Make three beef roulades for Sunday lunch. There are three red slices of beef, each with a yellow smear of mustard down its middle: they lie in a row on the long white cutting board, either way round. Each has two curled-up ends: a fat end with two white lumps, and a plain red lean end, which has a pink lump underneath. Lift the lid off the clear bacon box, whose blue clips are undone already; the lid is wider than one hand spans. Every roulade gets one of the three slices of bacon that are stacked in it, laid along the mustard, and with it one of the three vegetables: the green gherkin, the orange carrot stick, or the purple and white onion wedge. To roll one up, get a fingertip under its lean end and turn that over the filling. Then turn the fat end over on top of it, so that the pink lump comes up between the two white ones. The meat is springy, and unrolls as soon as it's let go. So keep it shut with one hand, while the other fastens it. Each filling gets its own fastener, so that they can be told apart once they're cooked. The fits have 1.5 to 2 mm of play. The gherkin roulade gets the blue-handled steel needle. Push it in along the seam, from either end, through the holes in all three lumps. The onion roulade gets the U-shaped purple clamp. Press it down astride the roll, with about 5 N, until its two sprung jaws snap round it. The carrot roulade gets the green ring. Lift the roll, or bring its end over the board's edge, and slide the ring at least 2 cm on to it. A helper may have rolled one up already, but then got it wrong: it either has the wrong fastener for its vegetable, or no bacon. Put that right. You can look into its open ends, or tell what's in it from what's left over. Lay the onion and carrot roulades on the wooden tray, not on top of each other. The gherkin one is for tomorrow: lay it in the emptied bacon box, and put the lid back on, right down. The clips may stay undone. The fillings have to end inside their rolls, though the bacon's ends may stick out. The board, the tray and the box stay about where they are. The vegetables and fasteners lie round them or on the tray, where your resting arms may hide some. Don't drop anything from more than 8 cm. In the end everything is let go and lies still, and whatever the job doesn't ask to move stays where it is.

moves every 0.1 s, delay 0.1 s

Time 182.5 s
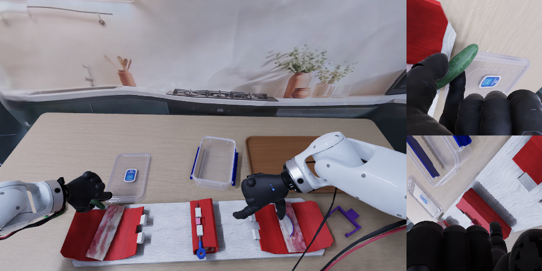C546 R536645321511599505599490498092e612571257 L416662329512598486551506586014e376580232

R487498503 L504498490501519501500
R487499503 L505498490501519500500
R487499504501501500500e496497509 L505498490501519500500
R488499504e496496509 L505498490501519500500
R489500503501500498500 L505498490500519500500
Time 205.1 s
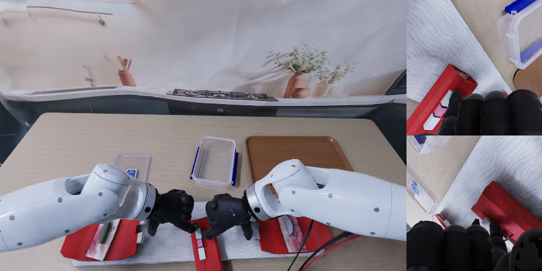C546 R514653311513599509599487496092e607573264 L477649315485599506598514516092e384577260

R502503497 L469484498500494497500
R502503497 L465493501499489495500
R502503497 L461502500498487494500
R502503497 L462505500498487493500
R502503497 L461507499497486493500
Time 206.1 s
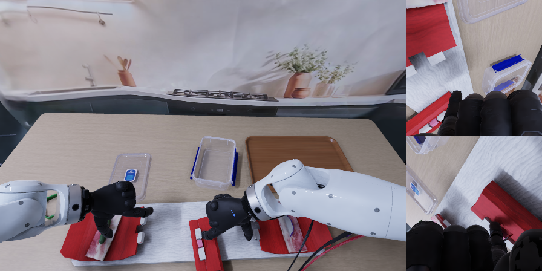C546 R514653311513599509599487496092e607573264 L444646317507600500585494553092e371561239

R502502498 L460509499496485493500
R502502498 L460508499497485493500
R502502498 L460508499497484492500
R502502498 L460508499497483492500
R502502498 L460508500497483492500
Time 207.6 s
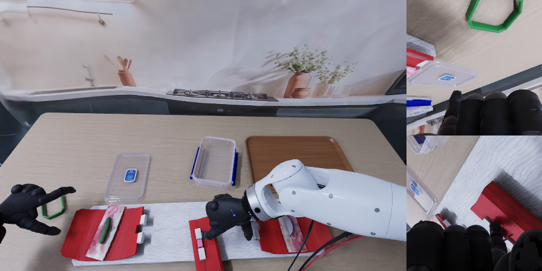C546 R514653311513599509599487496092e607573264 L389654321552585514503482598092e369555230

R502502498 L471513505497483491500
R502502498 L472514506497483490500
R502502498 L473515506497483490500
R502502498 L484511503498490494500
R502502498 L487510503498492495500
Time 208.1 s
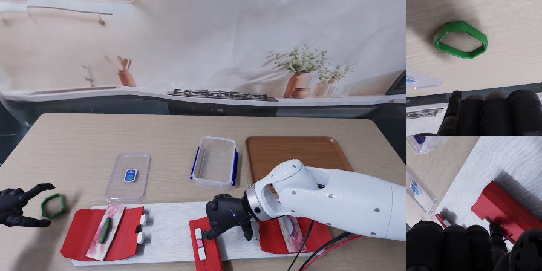C546 R514653311513599509599487496092e607573264 L374660325559576527470489595092e370560233

R502502498 L485510505498490494500
R502502498 L484510505499490495500
R502502498 L491506503499494496500
R502502498 L493505503499495497500
R502502498 L492504504499495497500
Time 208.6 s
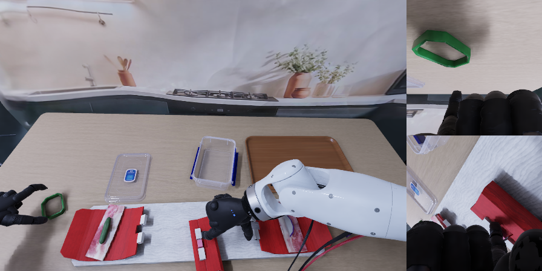C546 R514653311513599509599487496092e607573264 L368663326560573533458494590092e371563234

R502502498 L493505504500495497500
R502502498 L494504503500496497500
R502502498 L495504502500496497500
R502502498 L494503503499496497500
R502502498 L495504503499496498500
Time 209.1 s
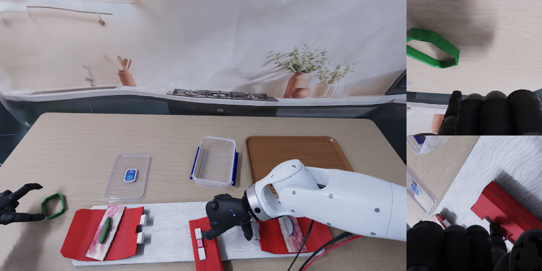C546 R514653311513599509599487496092e607573264 L364665328561570537450497587092e371565235

R502502498 L497502503
R502502498 L499501502
R502502498
R502502498
R502502498
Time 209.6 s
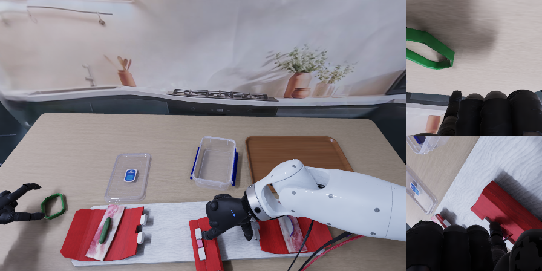C546 R514653311513599509599487496092e607573264 L363665329560570539448498585092e372566236

R502502498
R502502498
R502502498
R502502498
R502502498
R502502498
R502502498
R502502498
R502502498
R502502498 L506507503
R502502498 L511513505
R502502498 L510510504
R502502498 L508509504
R502502498 L506509504
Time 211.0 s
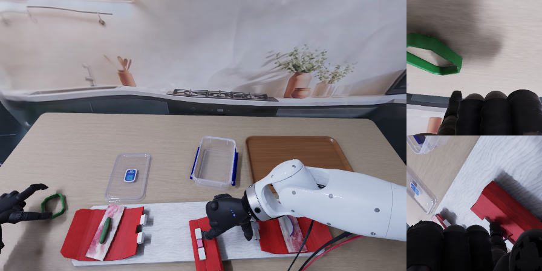C546 R514653311513599509599487496092e607573264 L366669330561569539448498585092e373569237

R502502498 L508510504
R502502498 L505508502
R502502498 L502507501
R502502498 L501508500
R502502498 L500508500
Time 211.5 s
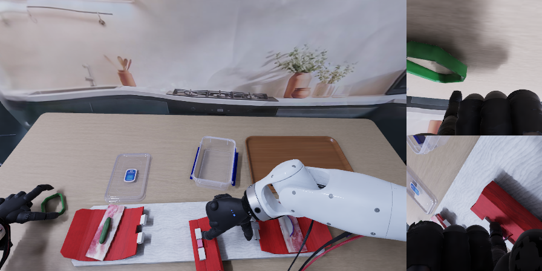C546 R514653311513599509599487496092e607573264 L369673332561569539447498585092e374572239

R502502498 L501508499
R502502498 L501507499
R502502498 L501505499
R502502498 L500502499
R502502498
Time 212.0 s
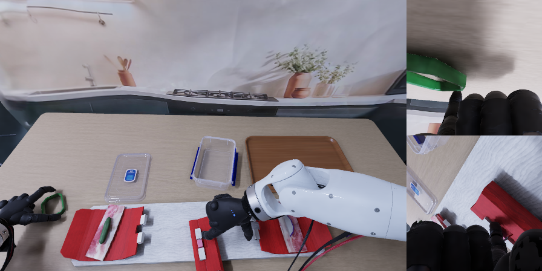C546 R514653311513599509599487496092e607573264 L369675332561569539447498585092e375575240

R502502498
R502502498
R502502498
R502502498
R502502498
R502502498
R502502498
R502502498
R502502498
R502502498
R502502498 L500500500500500499472
R502502498 L500500500500500499472
R502502498 L499500500500500500489
R502502498 L500501500500500500495
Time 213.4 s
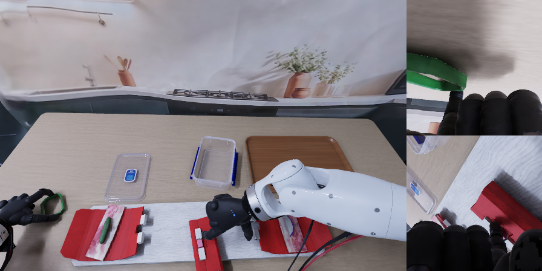C546 R514653311513599509599487496092e607573264 L369675331561569539448498585075e375575240

R502502498 L500501500500499500495
R502502498 L501501500499500500495
R502502498 L501501500499500500505
R502502498
R502502498 L501494500
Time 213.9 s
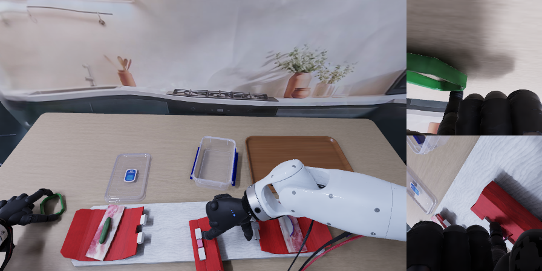C546 R514653311513599509599487496092e607573264 L368675331561569539448498585075e375574240

R502502498 L501486500
R502502498 L500480501
R502502498 L500478502
R502502498 L500486502
R502502498 L500493502
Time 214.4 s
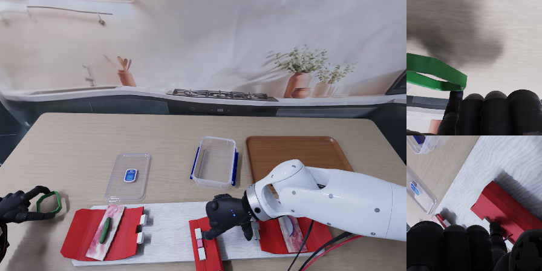C546 R514653311513599509599487496092e607573264 L369669331561570538448499586075e373569238

R502502498 L501498502
R502502498 L501498502
R502502498 L500498502
R502502498 L500499502
R502502498 L500499502
R502502498 L500499502
R502502498 L500498502
R502502498 L500498502
R502502498 L500499502
R502502498 L500499502
R502502498 L500499502
R502502498 L508488499502503503500
R502502498 L516478495504506507500
R502502498 L521471493505508509500
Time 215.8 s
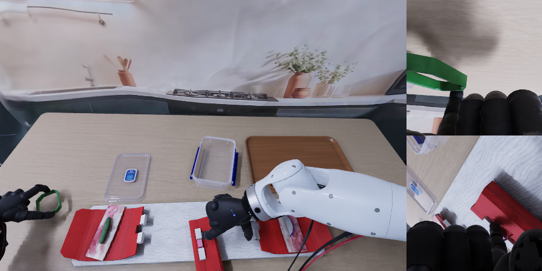C546 R514653311513599509599487496092e607573264 L371666330559571538451495587075e372566236

R502502498 L523471491504509509500
R502502498 L525473491504509509500
R502502498 L526475491505509510500
R502502498 L529480489505509510500
R502502498 L531483488504509510500
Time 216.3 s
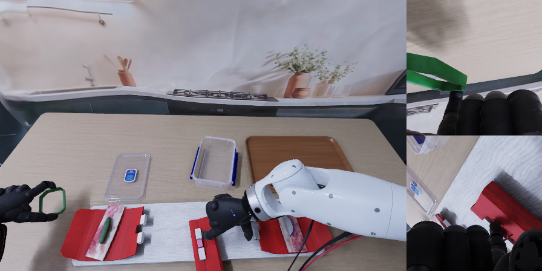C546 R514653311513599509599487496092e607573264 L382653326551578535468480593075e369556231

R502502498 L533489486504509509500
R502502498 L533493486504509509500
R502502498 L534497485503509509500
R502502498 L534497486504509509500
R502502498 L535498486504509509500
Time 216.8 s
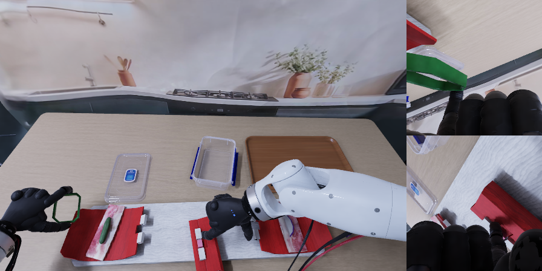C546 R514653311513599509599487496092e607573264 L400649319541585534490467594075e369552228

R502502498 L535499485503509509500
R502502498 L535498485503509509500
R502502498 L535498486503508508500
R502502498 L536498486504508508500
R502502498 L537498486504508508500
